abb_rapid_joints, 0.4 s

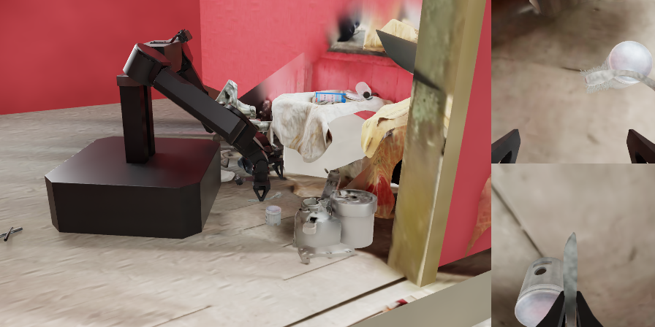R joints -59 14 112 -70 65 41 -31, 406 -60 101, 2 9 -100, -18 98 8, 8. L joints 23 -18 -46 76 28 -8 -46, 450 45 149, 41 -41 -82, -70 -71 0, 83. Camera 531 -1765 877, -10 93 -34, 99 11 0
T_ROB_R: MoveAbsJ [-58.8,13.6,112.0,-70.0,64.9,40.7,-30.8], vmax, fine, tool0;
T_ROB_R: g_MoveTo 7.9;
T_ROB_L: MoveAbsJ [23.2,-17.5,-46.4,76.0,27.8,-7.8,-46.5], vmax, fine, tool0;
T_ROB_L: g_MoveTo 83.5;

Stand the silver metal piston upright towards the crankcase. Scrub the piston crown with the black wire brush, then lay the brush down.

T_ROB_R: MoveAbsJ [-56.8,6.6,111.6,-60.8,66.5,37.6,-30.4], vmax, fine, tool0;
T_ROB_R: g_MoveTo 0.0;
T_ROB_L: MoveAbsJ [20.5,-22.1,-41.6,84.7,29.7,-1.4,-53.4], vmax, fine, tool0;
T_ROB_L: g_MoveTo 85.1;
